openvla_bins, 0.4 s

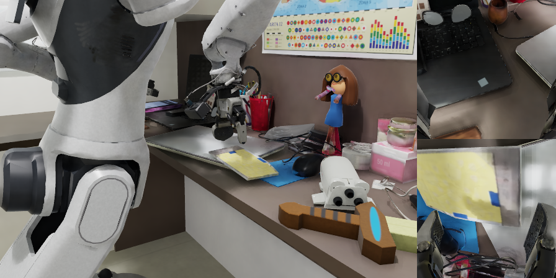R 63 5 970, 10 99 13, -49 -7 87, 90. L -185 -172 1334, 93 21 31, 26 27 -93, 120. Camera 337, 0 -96 -27

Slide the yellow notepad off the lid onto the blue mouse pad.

129 140 130 126 112 125 192 128 128 128 128 128 128 255
